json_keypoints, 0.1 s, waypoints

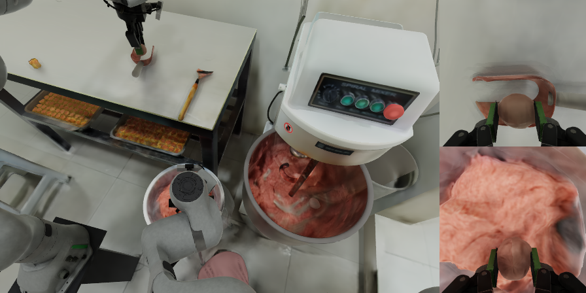R 232 112 588, 15 15 -98, 34 -94 -9, 42. L 681 419 873, -1 0 -100, -96 -29 1, 48. Camera 40 -43 1353, 51 12 -85, 24 -97 0
{"right": {"points": [214.8, 94.7, 705.7, 222.0, 141.7, 591.2, 242.9, 83.2, 585.5]}, "left": {"points": [682.5, 419.1, 992.8, 648.7, 409.3, 873.2, 713.5, 429.1, 872.5]}}

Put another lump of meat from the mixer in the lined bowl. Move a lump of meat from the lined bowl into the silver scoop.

{"right": {"points": [214.5, 94.4, 706.0, 222.4, 141.3, 591.6, 242.4, 83.2, 585.8]}, "left": {"points": [686.4, 418.7, 975.2, 654.1, 408.4, 855.1, 719.2, 428.4, 855.2]}}
